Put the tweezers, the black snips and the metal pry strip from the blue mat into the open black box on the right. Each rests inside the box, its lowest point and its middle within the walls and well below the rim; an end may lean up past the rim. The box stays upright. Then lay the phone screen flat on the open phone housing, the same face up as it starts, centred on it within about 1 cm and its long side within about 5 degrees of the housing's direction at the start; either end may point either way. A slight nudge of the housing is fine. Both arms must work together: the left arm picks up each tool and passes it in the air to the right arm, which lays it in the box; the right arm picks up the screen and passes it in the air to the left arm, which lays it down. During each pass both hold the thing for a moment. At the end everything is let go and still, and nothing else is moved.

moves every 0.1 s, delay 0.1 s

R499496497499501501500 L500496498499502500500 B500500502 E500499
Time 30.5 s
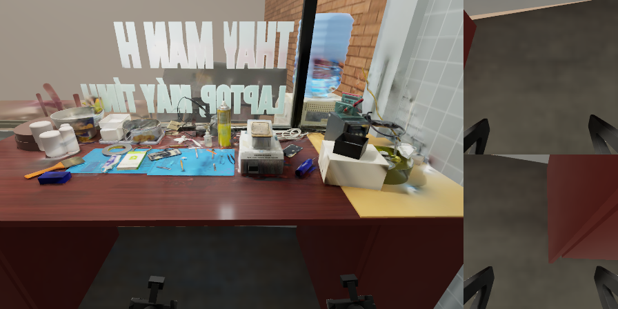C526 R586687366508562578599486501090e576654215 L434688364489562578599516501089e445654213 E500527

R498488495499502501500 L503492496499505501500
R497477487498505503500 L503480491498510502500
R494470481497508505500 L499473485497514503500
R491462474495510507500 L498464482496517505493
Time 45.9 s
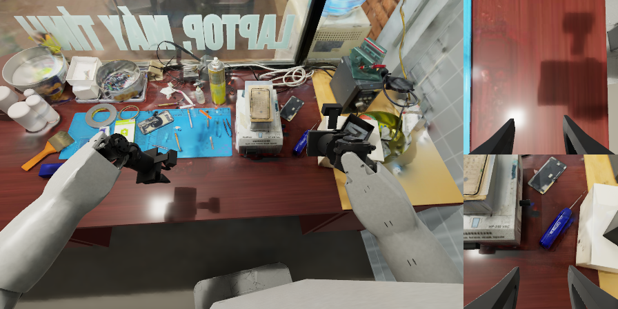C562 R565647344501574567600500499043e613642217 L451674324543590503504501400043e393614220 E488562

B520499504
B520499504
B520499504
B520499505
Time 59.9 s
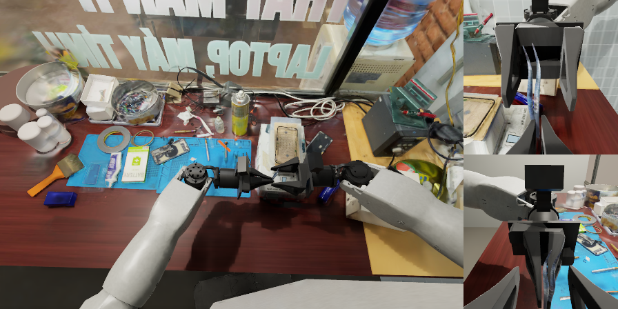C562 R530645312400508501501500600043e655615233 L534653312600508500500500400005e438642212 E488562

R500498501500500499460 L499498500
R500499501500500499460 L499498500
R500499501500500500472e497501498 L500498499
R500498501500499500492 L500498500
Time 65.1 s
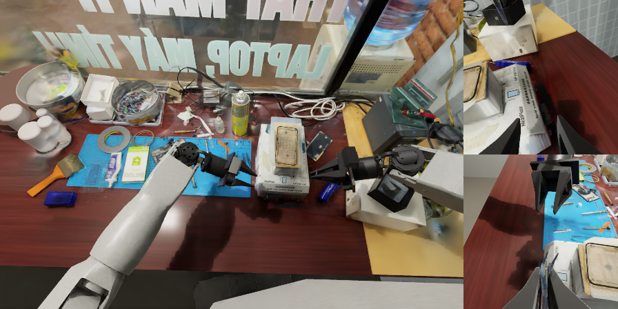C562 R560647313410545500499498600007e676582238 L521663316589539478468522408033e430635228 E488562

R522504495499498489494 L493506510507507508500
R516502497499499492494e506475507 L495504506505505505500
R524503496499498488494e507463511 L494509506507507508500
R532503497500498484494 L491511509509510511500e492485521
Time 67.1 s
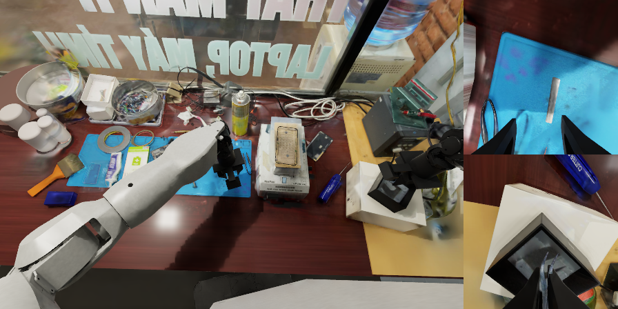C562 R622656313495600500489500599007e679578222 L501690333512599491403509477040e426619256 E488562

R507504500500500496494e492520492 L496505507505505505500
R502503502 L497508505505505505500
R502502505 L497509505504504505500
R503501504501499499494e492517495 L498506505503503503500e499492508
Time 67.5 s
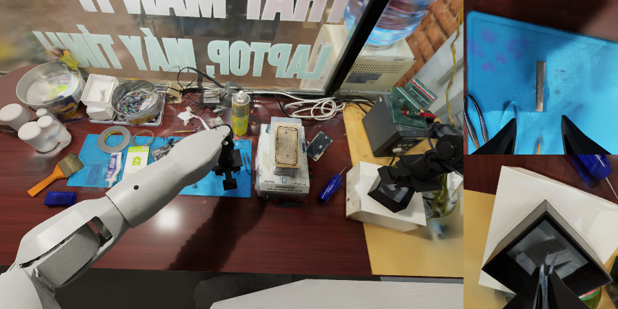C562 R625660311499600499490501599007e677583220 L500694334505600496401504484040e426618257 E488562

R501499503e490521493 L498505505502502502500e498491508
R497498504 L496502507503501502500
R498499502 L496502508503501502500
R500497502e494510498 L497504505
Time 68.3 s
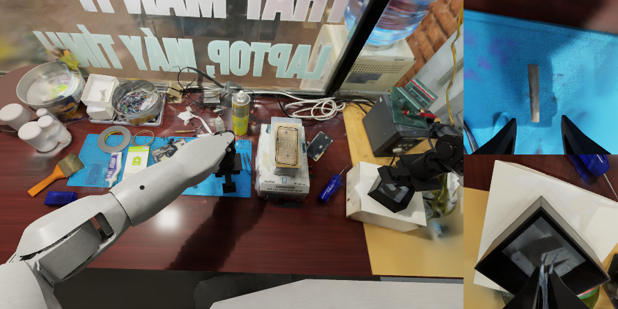C562 R625660313500600500490500599007e673590216 L499699334502600499401502488040e426617259 E488562

R500497502 L498496505
R500497502 L498496504
R500497502 L499498502
R500497502 L499498501
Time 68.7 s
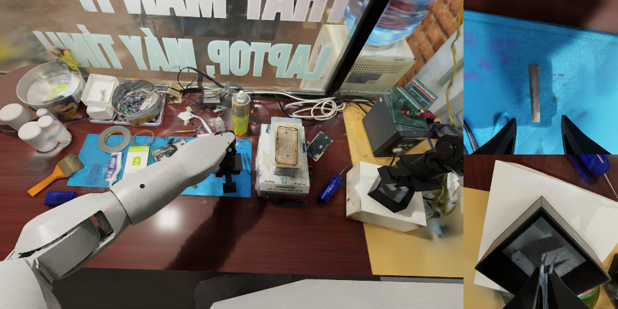C562 R625660313500600500490500599007e673590216 L499698335502600499401502488040e426616259 E488562

R500498502 L500498501
R500498501 L499498502
R500498501 L499498501
L499498501
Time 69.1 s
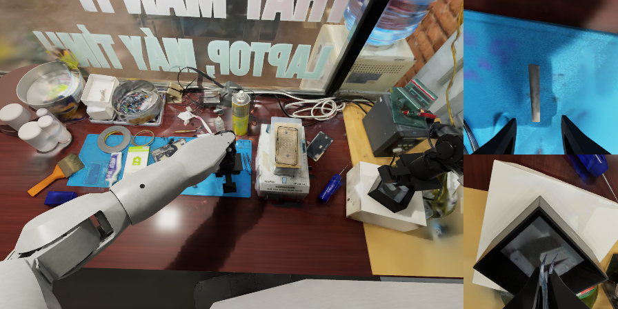C562 R625660313500600500489500599007e673590217 L499698335502600499401502488040e426616260 E488562

L499498501
L500498501
L500498501
L500498501
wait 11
R501501499 L500500501
R501504499 L501501501
R502507499 L501502501
R502507499 L503501501500499500500
R502505500e494508496 L504501501
R501505500e494510496 L504502501e502495505
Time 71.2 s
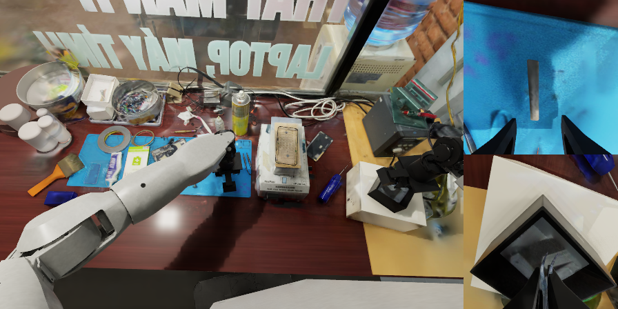C562 R626663313501600500488500599007e672591216 L499699336502600499401501486040e426616260 E488562

R500506500 L503502500e501494506
R501507499 L501501502
R501506500 L502501502
R501506501 L502502501
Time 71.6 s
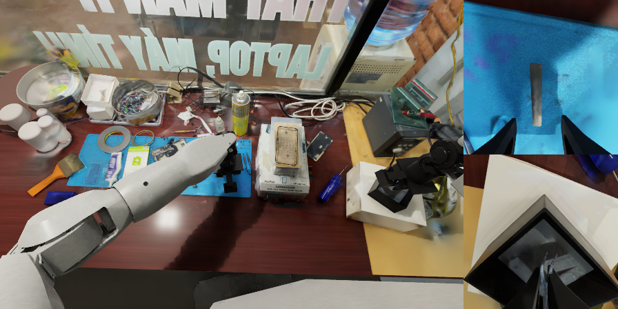C562 R626665312500600499489501599007e671593215 L499701336501600499401501486040e427615261 E488562

R501506500 L502504500
R502506500e494507496 L501505500
R501505500e494508496 L500506499
R500504499 L501506499
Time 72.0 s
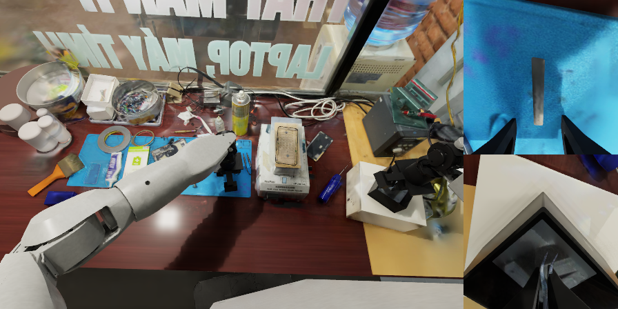C562 R627668313501600500488500599007e670594215 L500702338502600500401502486040e428615262 E488562

R500502499 L502506498
L502506498
R500500500 L500500500
R500500500 L500500500
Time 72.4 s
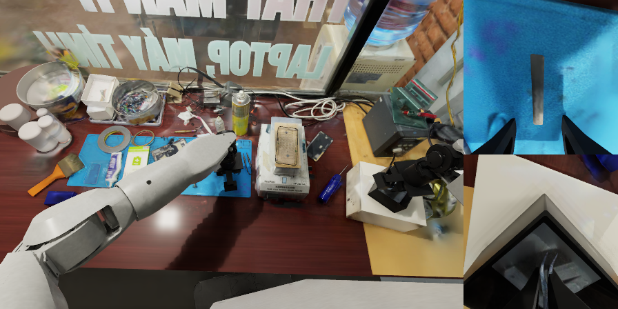C562 R627669312500600500489500599007e670596214 L500702338501600500401501486041e428615262 E488562

L500500499
L500499498
L500498498
L501499498
R500499500500500500519 L501500498500500500460
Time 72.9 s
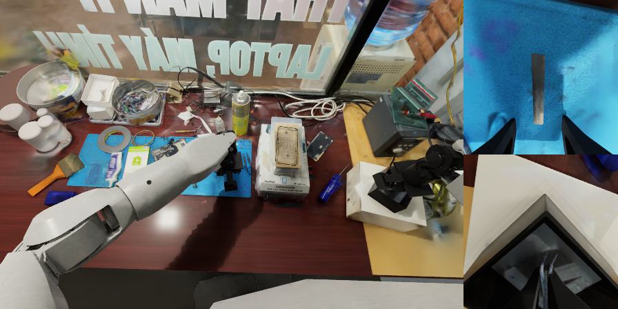C562 R627670312500600500489500599007e670596214 L500702338502600500401502486041e428615262 E488562

R500499500500500500519 L501500498500500500460
R500499500500500500516 L501500498499500500473
L501499498499501500493
L501499498500501500493
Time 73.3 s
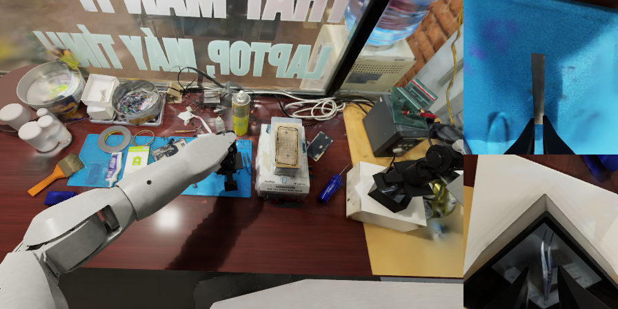C562 R627670312500600500489500599025e670596214 L500702338502600500401502486007e428615262 E488562

L500499498500500500493
L500500498
R500493500 L501494498
R500488500 L502489498499500499493
R497479499500500501500 L505482495497497497493
R494473499499500503500 L505479494495495495493
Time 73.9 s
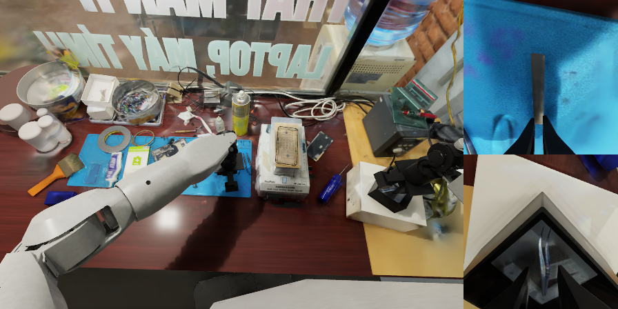C562 R627666313500600501489500599025e670596214 L501700336503600497401503484007e427615262 E488562

R486474497499500507500 L508477493492492491493
R481477498499501509500 L509480490490490490493
R473485497499501513515 L511482488489489489493
R469491498499501516515 L512484487489489488493
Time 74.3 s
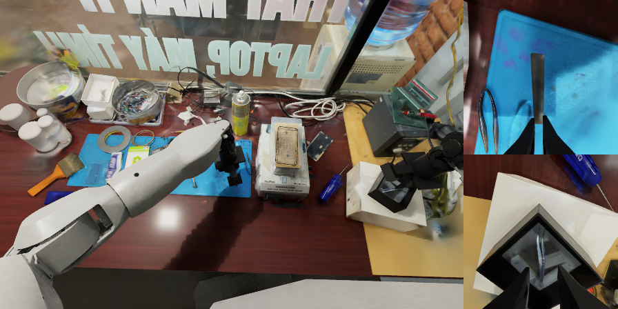C562 R621657312488599499490500599031e669597213 L505690335519597487406514470007e426615261 E488562

R466493500499501517509 L513487485489489488493
R466493501500502517500e492511498 L511488485488488489493
R466492502500502517500e493509499 L512487485488488488493
R468493501499501517500 L513486485488489488493
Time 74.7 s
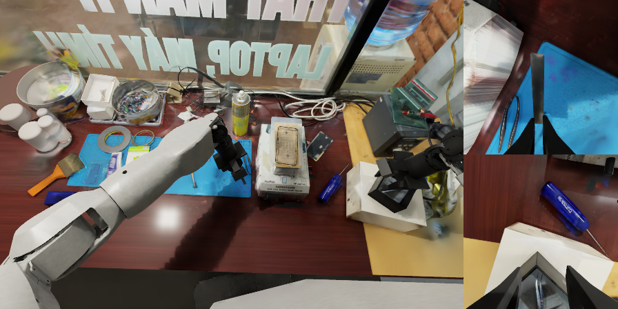C562 R607655312465594499492498600040e664603212 L511684331539589477416524452007e425616258 E488562

R468492501499501517500 L512485486488489488493
R467493501500502517500 L512485486488488488493
R467493501500502517500e488513498 L512486485488488488493
R467493501499501517500e488512499 L512487484488489488493
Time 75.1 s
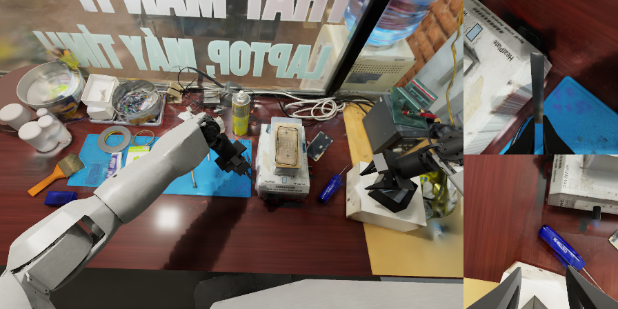C562 R593653312443582499494498600040e659610211 L516676327558576472431529434007e423619254 E488562

R469493501499501517500 L512487484488489488493
R468490503500502517500 L513486486489488488493
R466492501499502518500 L513486486489488488493
R466493500499501517500 L513486485488489488493
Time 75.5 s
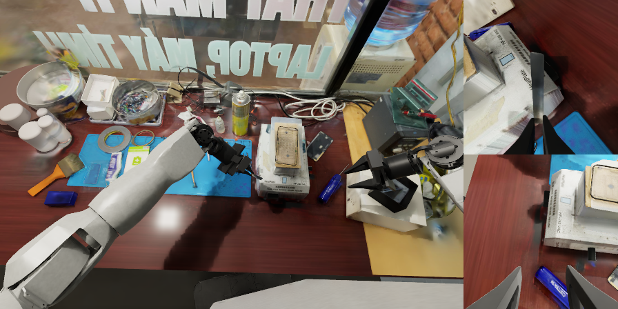C562 R581651312426567498495498600040e652617209 L521670323575560473448528419007e422622247 E488562

R468492503500502517500 L513487484488489488493
R467491502500502517500 L514486485488488487493
R467492501499501518500 L513486485488488487493
R467492501499501518500 L513487484488489488493
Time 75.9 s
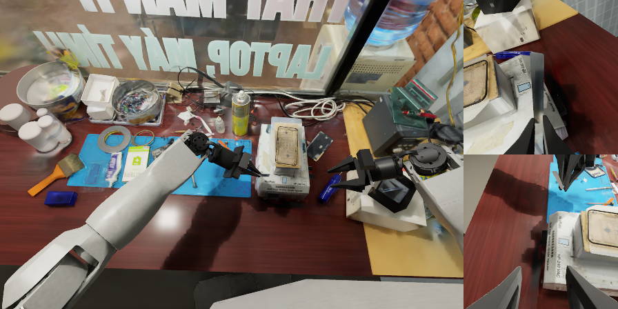C562 R568649312412548498497499600040e643625208 L527663320589541479468522408007e422627239 E488562

R468491503499502517500 L513486484488489488493
R467491502500502517500e474515498 L514484485488489487493
R467491502500501517500e473514498 L513486485488489487493
R468492501499501517500 L513487485488489488493
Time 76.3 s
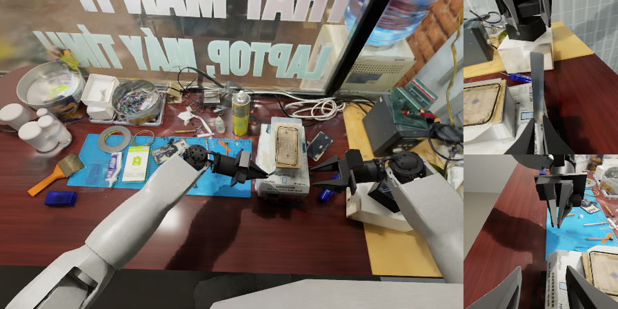C562 R555646312404527499499499600040e632632207 L532656317597521490487511401007e423631230 E488562

R467493502499502515500 L511489486490491490493
R467494502500501511500 L509491488492493492493
R477495501500501507500 L505495492495496496493
R483495502500501504500 L502497495498498498493
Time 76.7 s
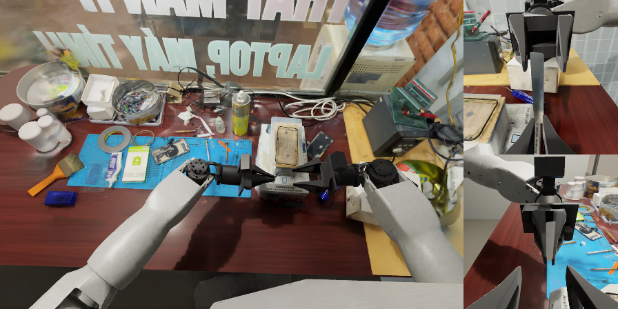C562 R542645312401511500500500600040e623637206 L535653313600510498498501400007e425634223 E488562

R484497502 L501497497
R484498502 L501496498
R486498501 L501497498499500499493
R490498500500500501500 L501498497
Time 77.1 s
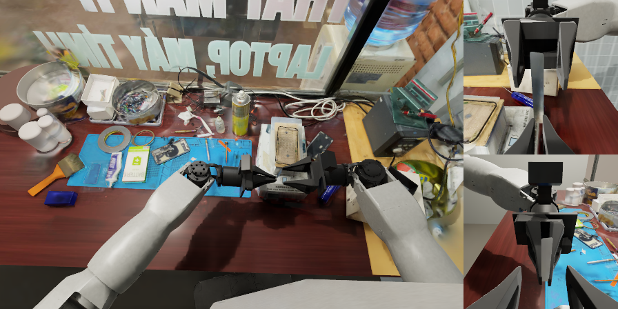C562 R537645312400510501501500600040e619639207 L535653313600509499499501400007e425634221 E488562

R493498500 L500499497
R493499500 L500499498
R492499500
R492499501
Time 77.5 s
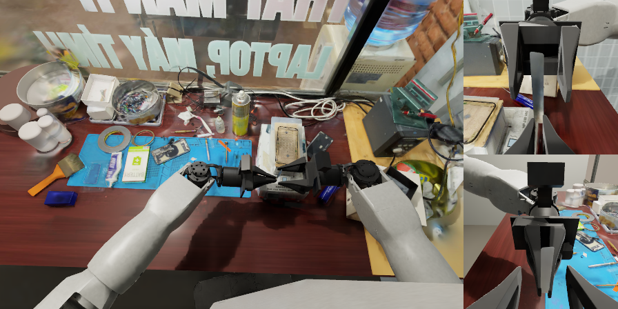C562 R534645312400509501501499600040e617640207 L536653313600509499499500400007e425635221 E488562

R494498501 L500498498
R497498501 L500499498
R498498500
hold
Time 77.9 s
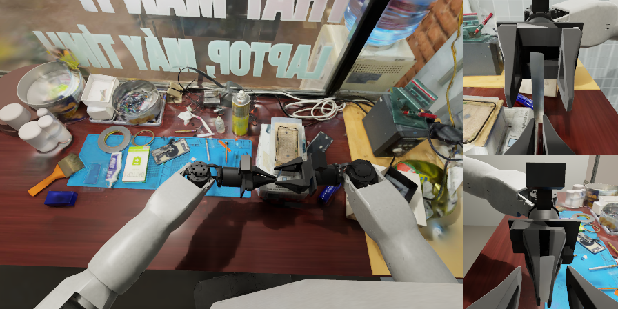C562 R532645313400509501501499600040e616640208 L536653313600509499499500400007e425635221 E488562

L500498499
R500499500499500500461
R500499500499500500461
R500498500500500500475
R500498500500500500493
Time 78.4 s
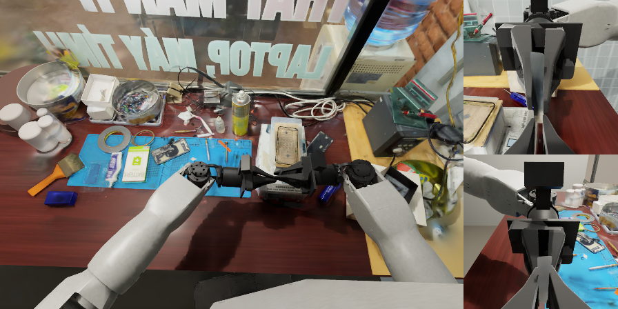C562 R532645313400509501501500600008e616640208 L535653312600509499499500400007e425635221 E488562

R500498500500500500493
R500498499500500500493
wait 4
L500499500500499500527
L500499500500499500527
L500499499500500500522
L500499500500500500505
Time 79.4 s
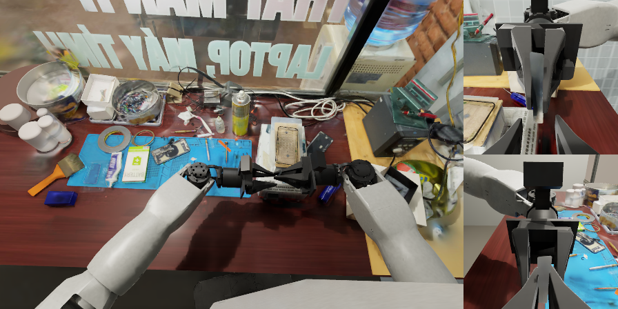C562 R532645313400509501501500600008e616640208 L535653312600508500500500400031e425635220 E488562

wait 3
R506498500 L495498501
R512498500 L490497501501501500500
R523499499500499497493 L483495506503503503500
R532499498500499494493 L479494511505505505500
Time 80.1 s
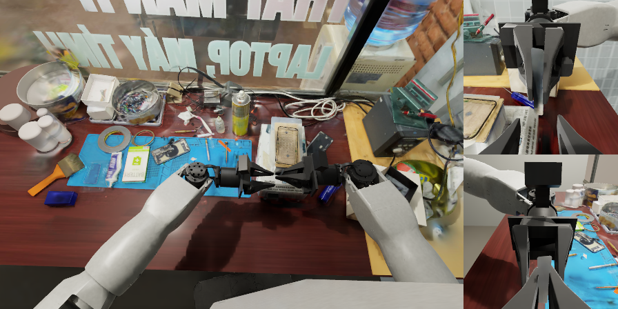C562 R535645313400510501501500600008e619639208 L533653312600509498498500400033e423633222 E488562

R539500499501498489493 L482491518507507507500
R539501497501497487493 L485486526510508509500
R527501497501498490493 L491489521508506507500
R527503498501498488493 L495487522509508508500
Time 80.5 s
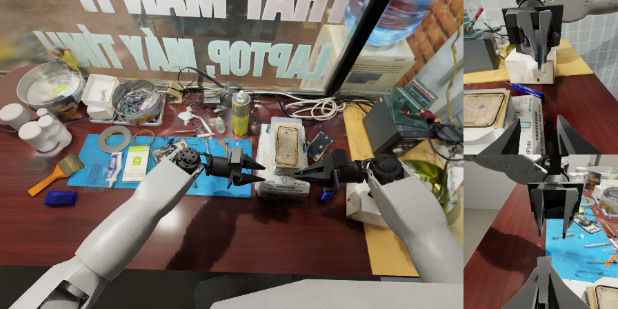C562 R548645313403522500499498600008e628635208 L527650317598518491489508401033e420630228 E488562

R532504497502497484493 L496489522511511510500
R524502497501497488493 L499493518508508507500
R527501499501498487493 L499485523509507506505
R532503498502497484493 L496486525510510509505
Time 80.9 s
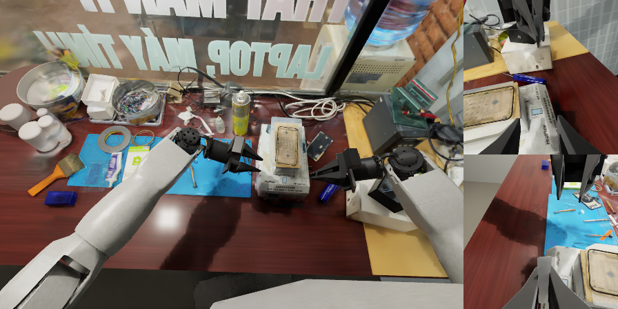C562 R560647314409541498496496600008e639628210 L525648323593531481475517405034e420625240 E488562

R523502496501497489493 L496490521508507508500
R527501499501498488493 L499488522509507507500
R532503498501498484493 L497494522510510509500
R523503497501498488493 L498498515507508507500
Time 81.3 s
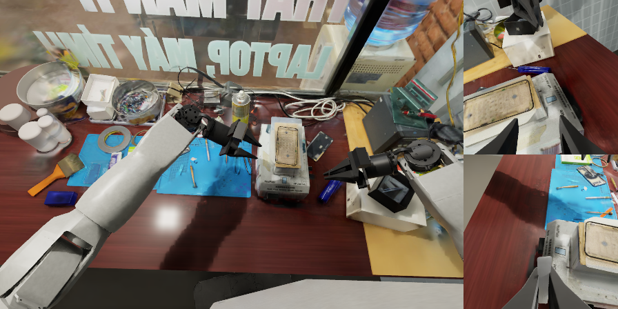C562 R570649312418557496491495599008e647622211 L522647331585546474460524412036e422620250 E488562

R527501499501497488493 L501501517508508507500
R532502498502497485493 L498507517511510510500
R524502497501498488493 L497506514508507508500
R526501498501498487493e524473504 L500505515508508506500
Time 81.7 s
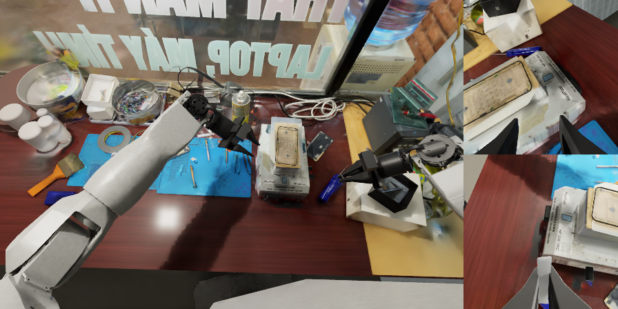C562 R580650313428569496488494599008e654616212 L522650335577557471449528419036e424617257 E488562

R531502497501497484493e527469506 L498515515510511509500
R525503496501497488493 L499513512507507508500
R526501499501497488493 L501508513507507507506
R531503498501497485493 L498514515510510509506
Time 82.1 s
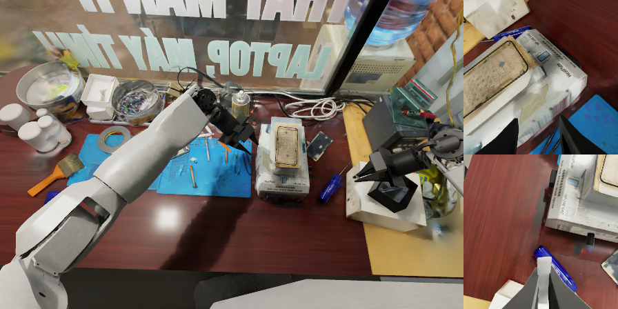C562 R591651313442582496484493599008e663606214 L521656339567567469436530429038e428613264 E488562

R524502497501498488493 L497510514508508508500e505484518
R525500498501498488493 L501509513508508507500e506484518
R531502497501497485493e516474503 L498514517510510509500
R524503496500498488493e513479502 L497509515508507507500
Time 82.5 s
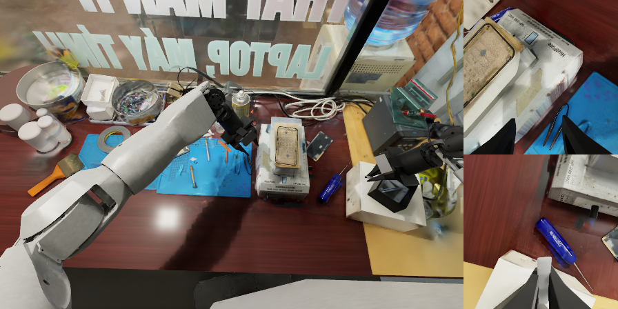C562 R603653312459591497480495598008e667600215 L519665343552580470423528443041e431610269 E488562

R525502497500498488493 L502508513508508507500
R531501499502497485493 L499515514510511509500
R524502497501498488493 L500511511507508507500
R524502497500498488493 L503509512507507506500
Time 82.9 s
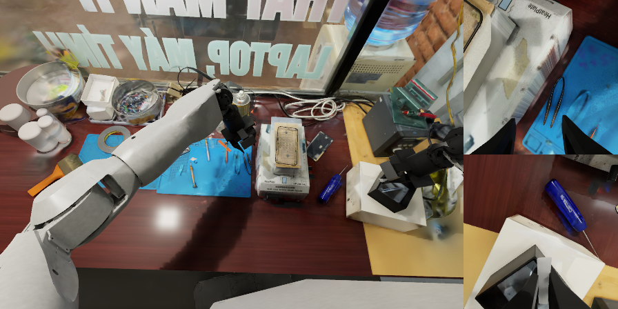C562 R613654313475597498477496597008e671594215 L518670347541587473415526454041e434608273 E488562

R531502498501497485493e504491498 L499516515510510510500
R523503496500497488493e500497496 L497510514508508508500
R516505499501498492493 L502511511507507506505
R518509499501499492493 L499519513508508507505
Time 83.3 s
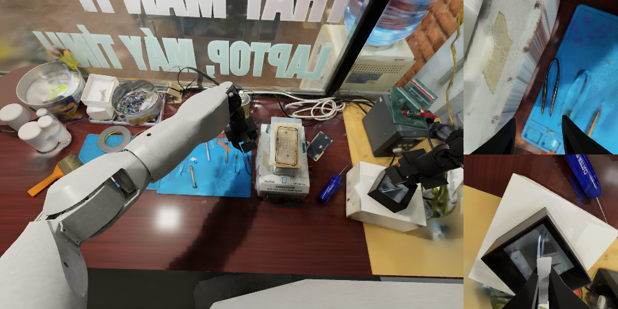C562 R623655313492600499474499596008e673590215 L518676352529593479408521466043e439607277 E488562

R514507499500499493493 L498514511506506507500e508491509
R507506498499499497493e497504497 L502512505503504503500e507492508
R504504500e495508496 L500510508503503502500
R502503501501500499493 L500510509503503502500
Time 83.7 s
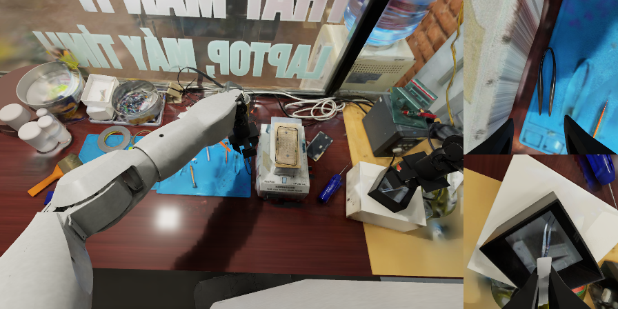C562 R627658312499600500472500596008e673591214 L517685354521596483405516475045e442606278 E488562

R502503500 L500510506502502502500
R501501500 L502506502
L502505501
Re496505499 L501505501501501501500e501493505
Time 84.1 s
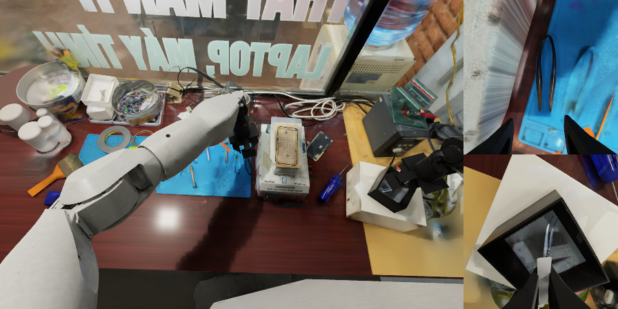C562 R627659312500600500472500596008e672592214 L517687356520597485404516476045e444606279 E488562

R501499501e496505499 L500506502e501492505
L499506502
L501501506
R500498501 L501500504
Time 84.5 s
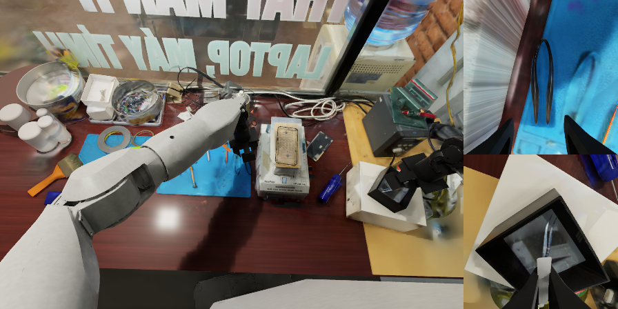C562 R628660312500600500473500596008e671594213 L517692355518597484404515477045e445606280 E488562

R500498501 L501499502
L501499502
L500498502e499492505
L500498501e499492504
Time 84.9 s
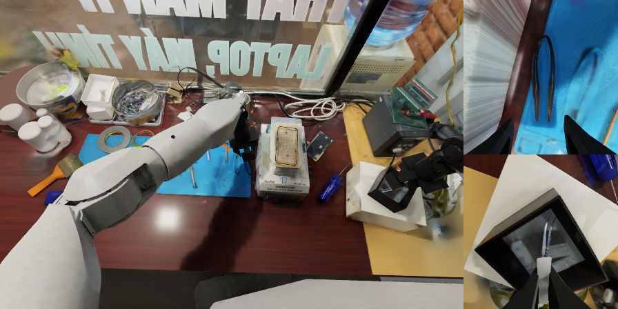C562 R628660312500600500472500596008e671594213 L517693355519597485404515477045e445605280 E488562

L499496503
L500495505
L500496504
L500496503
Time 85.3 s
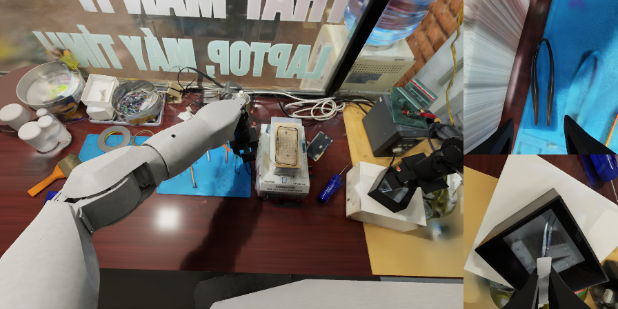C562 R628660312500600500472500596008e671594213 L517693354518597484404515477045e445605281 E488562

L500496503
L500496503
L500496503
L500496503
L500497503
L500497501
L500498501
hold
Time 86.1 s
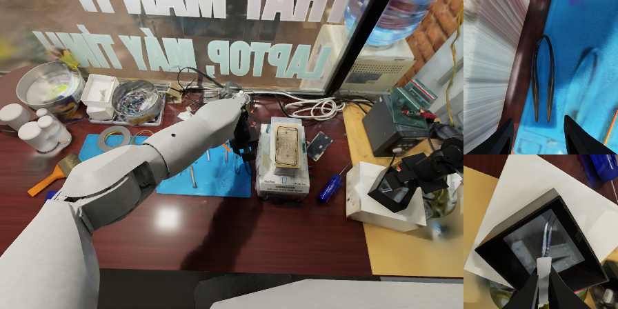C562 R628660312500600500472500596008e671594213 L517693355518597485404514477045e446604281 E488562

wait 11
R500502500 L501501499
R500505500 L501504500
R500506500 L500506499
R500502501 L500504498
R500502502 L500504498
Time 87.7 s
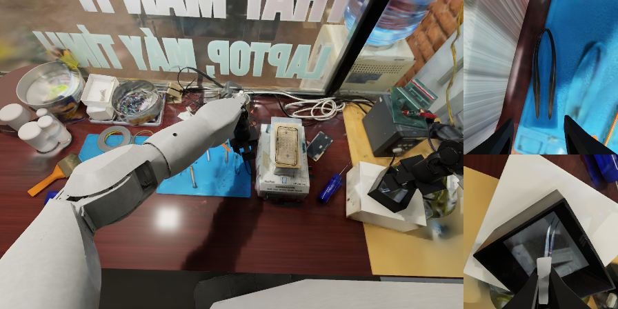C562 R628662312500600499472501596008e671594213 L517693356518597486404515477045e446604281 E488562

R500504501 L500506499
R500506501 L500507498
R500503501 L501504498
R500503501 L501504497
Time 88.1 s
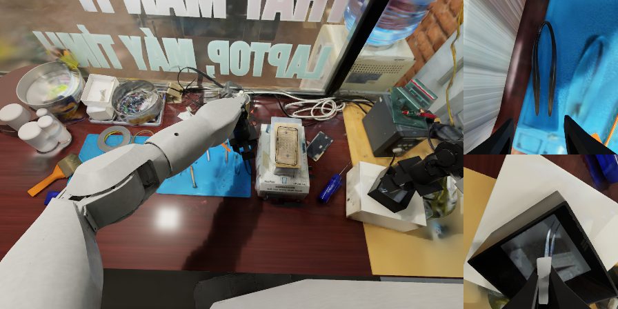C562 R627664312500600499472501596008e670595213 L516694358518597486404515477045e447604282 E488562

R500504501e496505499 L500507497
R499506501e496506499 L500509497
R499503500 L500507496
R499503500 L501506496
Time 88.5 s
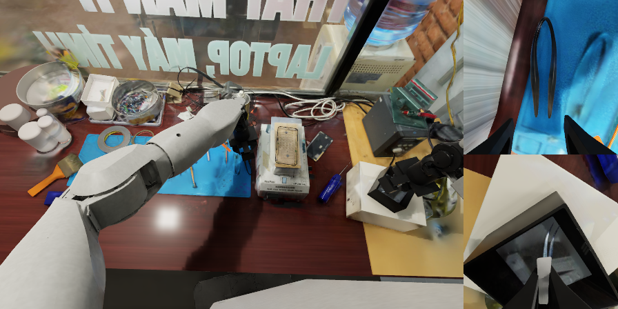C562 R627667312500600499472501596008e669596213 L516696358518597486404515477045e449605282 E488562

R500504500 L501507497
R501504502 L500508497
R500502500 L500509496
L500509495
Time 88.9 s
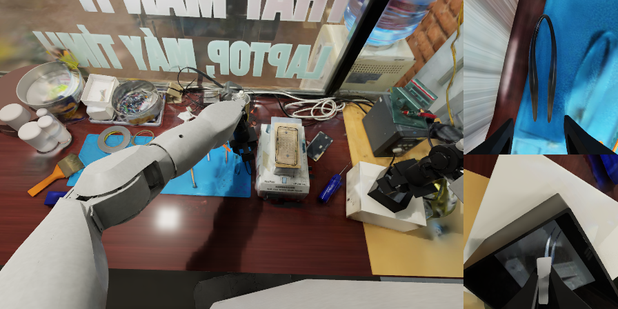C562 R627668312500600499472501596008e669597213 L516698358519597487404515477045e450605281 E488562

L500508496
L501507496
L501507496
L501508496
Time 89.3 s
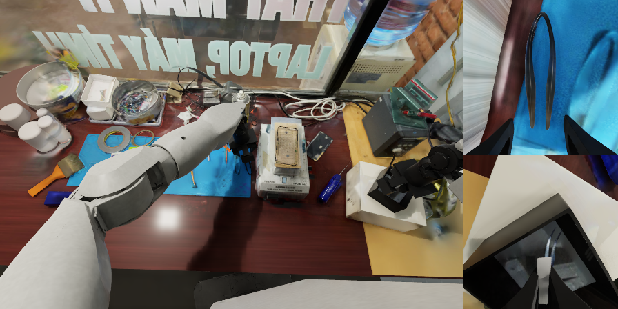C562 R627668312500600500472500596008e669597213 L516701358519597487404515477045e451606281 E488562

L500508496
L500509496
R500500500 L500500500
hold
